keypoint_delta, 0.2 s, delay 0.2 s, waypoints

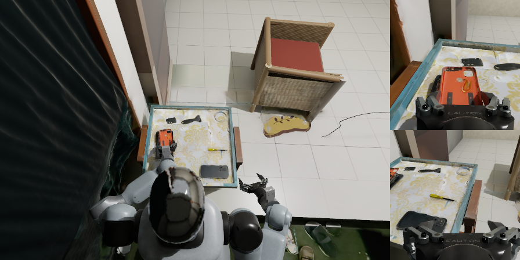R 281 1162 381, -22 58 78, 97 2 25, 101. L -173 1273 641, -13 55 83, 99 0 16, 76. Camera 1332, 0 87 49, 100 0 0

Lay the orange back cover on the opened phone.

L492513496450498496532499503
